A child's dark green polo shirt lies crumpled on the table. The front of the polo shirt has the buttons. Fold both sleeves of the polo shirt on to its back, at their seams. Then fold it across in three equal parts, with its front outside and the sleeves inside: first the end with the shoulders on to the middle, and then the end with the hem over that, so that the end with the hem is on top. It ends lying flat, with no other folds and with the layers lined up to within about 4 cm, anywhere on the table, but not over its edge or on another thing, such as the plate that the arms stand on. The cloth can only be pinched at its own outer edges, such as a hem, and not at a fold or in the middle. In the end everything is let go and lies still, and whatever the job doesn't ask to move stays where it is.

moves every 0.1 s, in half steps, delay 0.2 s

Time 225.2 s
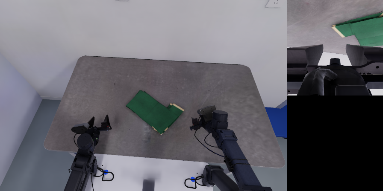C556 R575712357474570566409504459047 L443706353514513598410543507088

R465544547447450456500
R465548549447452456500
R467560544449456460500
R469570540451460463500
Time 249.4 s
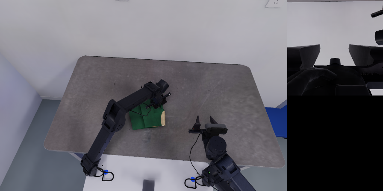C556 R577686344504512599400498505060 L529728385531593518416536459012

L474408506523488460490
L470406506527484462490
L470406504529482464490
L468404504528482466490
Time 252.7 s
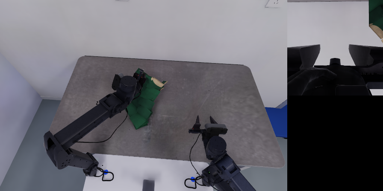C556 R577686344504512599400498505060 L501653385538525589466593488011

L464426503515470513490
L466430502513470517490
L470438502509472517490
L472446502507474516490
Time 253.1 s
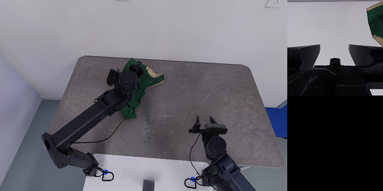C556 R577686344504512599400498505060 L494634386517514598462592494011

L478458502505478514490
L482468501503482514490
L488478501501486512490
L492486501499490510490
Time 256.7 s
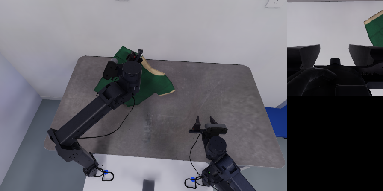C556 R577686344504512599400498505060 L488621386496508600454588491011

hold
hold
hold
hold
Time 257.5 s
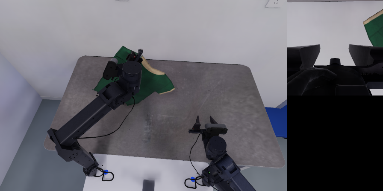C556 R577686344504512599400498505060 L489621386496508600454588491011

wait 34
R470498506501498490500
R439498512502496478500
R410492525506498466500
R394486534509500459500
R387474544511498457500
R389466552513496459500
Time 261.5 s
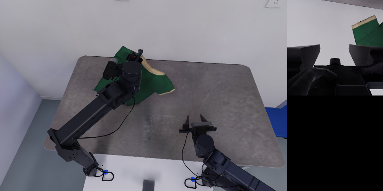C556 R563687348501512599401516500060 L489621386496508600454588491012

R399462568511494461500
R405462579509494461500
R427458598508496469500
R446458610504496476500
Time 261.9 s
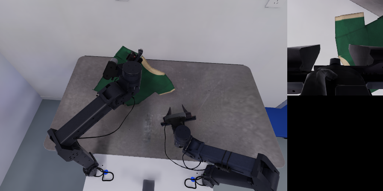C556 R541682359501507600410543498060 L489621386496508600454588491012

R479462602503496486500
R500470588499496492500
R509482570
R504488556
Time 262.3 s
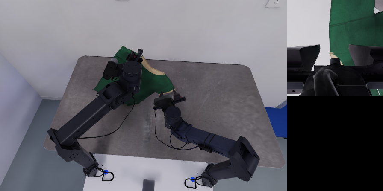C556 R534674379500503600416554498060 L489621386496508600454588491012

R501490548
R505488548
R505492542
R503496536
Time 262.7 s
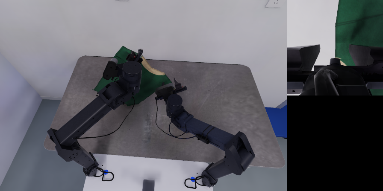C556 R536670390500504600416555498060 L489621386496508600454588491012

R497502520498498498460
R497504508500498498460
R496506502500500498460
R496506502500500500474
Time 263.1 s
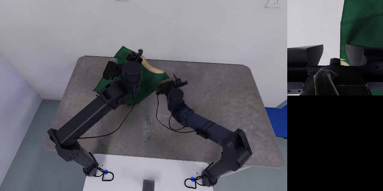C556 R537668396499504600416555497027 L489621386496508600454588491012

R498506502498500500488
R496508502498500500490
R498506502498500500490
R498502502500500500490
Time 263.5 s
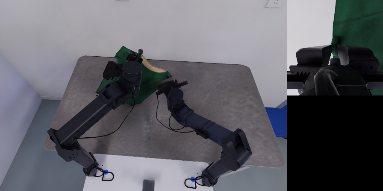C556 R536668396499504600417555497011 L489621386496508600454588491012

hold
hold
hold
hold
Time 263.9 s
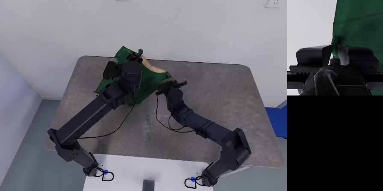C556 R536669396499505600417555497011 L489621386496508600454588491012

hold
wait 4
R500500500500500500518
R500500500500500500518
R500500500500500500513
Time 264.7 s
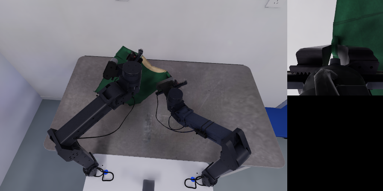C556 R536669396499504600417555497013 L489621386496508600454588491012

hold
hold
hold
hold
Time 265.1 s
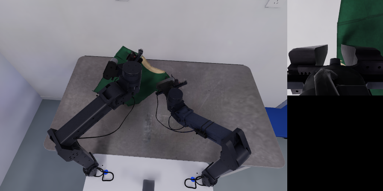C556 R536669396499504600417555497027 L489621386496508600454588491012

R498502504492488501500
R497502508486478501500
R497506512482472501500
R495506510480470501500
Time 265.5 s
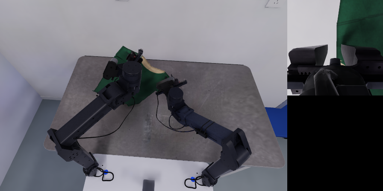C556 R536669397495507600417555492027 L489621386496508600454588491012

R494508504486480501472
R496506498492492501472
R500504498498498500486
R500500500498498500490
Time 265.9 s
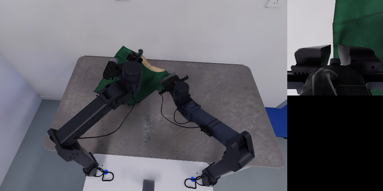C556 R535670399481516597419553475013 L489621386496508600454588491012

R500500500500500500490
R502500500500500500490
hold
hold
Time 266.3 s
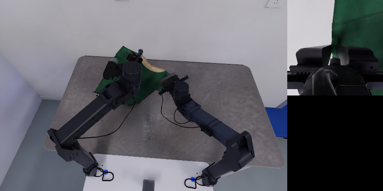C556 R535670398480517597419553474011 L489621386496508600454588491012

hold
hold
hold
hold
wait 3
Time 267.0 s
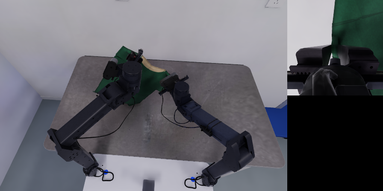C556 R535670398480517597419553474011 L489621386496508600454588491012

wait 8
R506478494503500488490 L496500500500502494490
R509454489506502473490 L494500502499504488490
R515424483511502455490 L490500507500508478490
R520410478512504443490 L488498507500510472490
R522406476511504437490 L488496507502510470490
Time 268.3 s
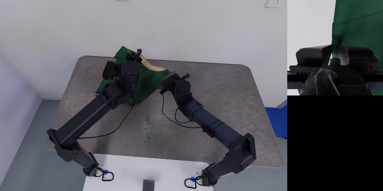C556 R536664397482515597425561476011 L488622386498509600457590491012

R522408474511504435490 L490496507502510468490
R520412474511504435490 L490496507502510468490
R522410476511504435490 L490496507502510468490
R520418478510504441490 L490494507500508470490
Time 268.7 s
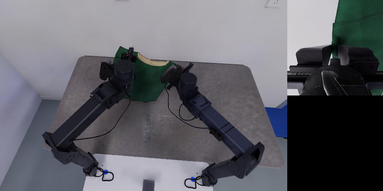C556 R541642393489511599456589485011 L485622388505508600475597493012

R519426481508504445490 L490494507500508474490
R515442483507502455490 L492496505500506478490
R513452487505502462490 L494496502501506480490
R507468491504502470490 L494496502501504484490
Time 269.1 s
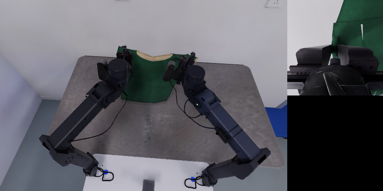C556 R544626389493506600486599493011 L483622390511507599491599494012

R506474494502502478490 L494496502501502488490
R502490498501502486490 L496494500501502492490
R502498498500502494490 L498496498
L498496498
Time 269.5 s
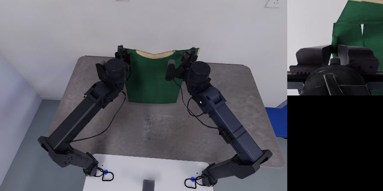C556 R545620388493504600500600495011 L483622390513507599497600494012

L498496500
L498496500
L498496500
hold
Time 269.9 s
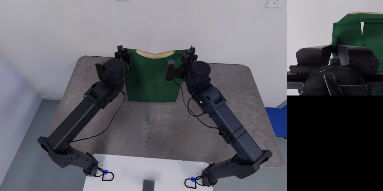C556 R545620388494505600501600495011 L483622390513506599498600494012

hold
hold
hold
hold
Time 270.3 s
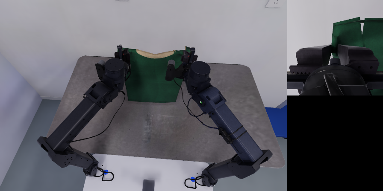C556 R545621388494505600501600495011 L483621390514506599498600494012

hold
hold
hold
hold
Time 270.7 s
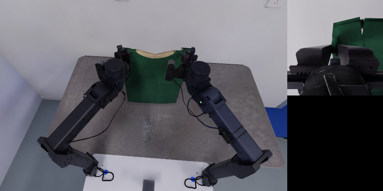C556 R545620388494505600501600495011 L483621390514506599499600494012

hold
hold
hold
hold
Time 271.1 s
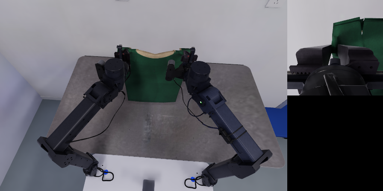C556 R545620388494505600501600495011 L483621390513506599499600494012

hold
hold
hold
hold
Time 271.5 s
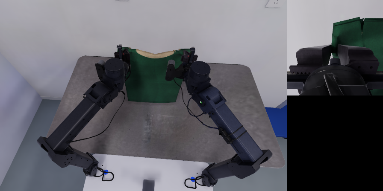C556 R545620388494505600501600495011 L483621390513506599499600494012

hold
hold
hold
hold
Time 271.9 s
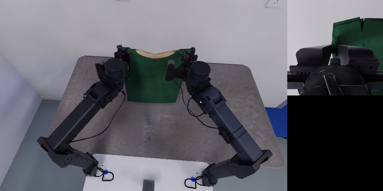C556 R545620388494505600501600495011 L483621390513506599499600494012

hold
hold
hold
hold
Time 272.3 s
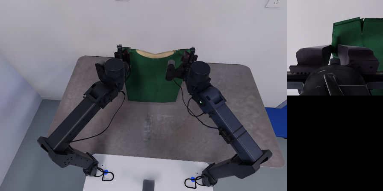C556 R545620388494505600501600495011 L483621390513506599499600494012

hold
hold
hold
hold
hold
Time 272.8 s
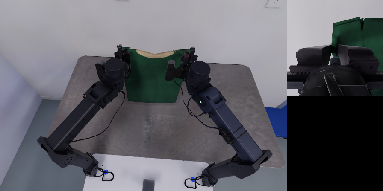C556 R545620388494505600501600495011 L483621390513506599499600494012

hold
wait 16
R502496522504500500490 L500494522506498500490
R503494544508500499490 L499490542510496499490
R505496592514500499490 L505494590514498501490
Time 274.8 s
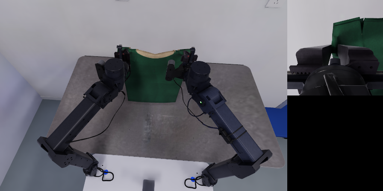C556 R545620388495505600501600496011 L483621390513505599499600495012

R503496626520500499490 L507500626518500501490
R504500632520498499490 L508504632518502503490
R503500620520498499490 L511502620518502503490
R502500576512498501490 L507504576512502501490
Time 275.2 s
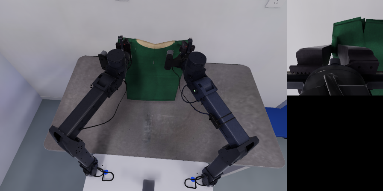C556 R546621407496497600502600503011 L482621409511497599500600503012

R501508540504498502490 L505514542502502502490
R497546490480498501490 L503550492480502501490
R499582458460498503490 L499586460460502501490
R496630422436498503490 L500634424434500503490
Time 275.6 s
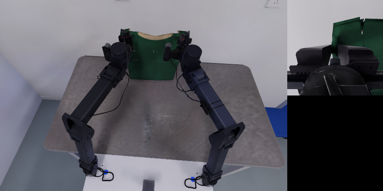C556 R547624420495493600502600507011 L483624422512494599500600507012

R499652400422500506490 L497660402420498504490
R497656374420502504490 L495666374418498504490
R498652356424502504490 L492658358422496504490
R497636348436502505490 L489640348436496505490
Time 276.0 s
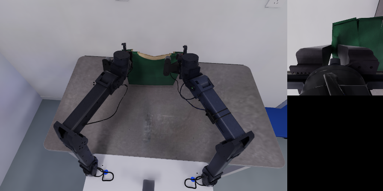C556 R546650401494538592502592462011 L483650403514538591498592462012

R499626348444502504490 L485630349444494504490
R497614352460502505490 L485618355460494503490
R498608356470504504490 L486610359472494504490
R496596364484504503490 L486602365484494503490
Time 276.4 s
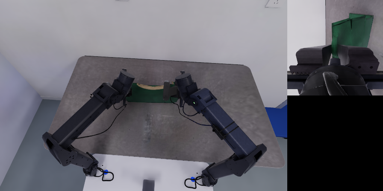C556 R545671375494566575501575434011 L483671377513566574496575434012

R498592368490504503490 L485596371492494503490
R499590378494504504490 L485594379494492502490
R500592386496504504490 L484594387496492502490
R499594398498506504490 L483596399498492502490
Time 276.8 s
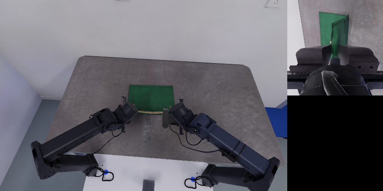C556 R545691348494574567502567426011 L482690350513574566495567426012

R499594408498506504490 L484596411502492502490
R502590424500506504490 L485592427502492502490
R501588434500506504490 L485588437504492500490
R500584450500508506490 L489584453504492500490
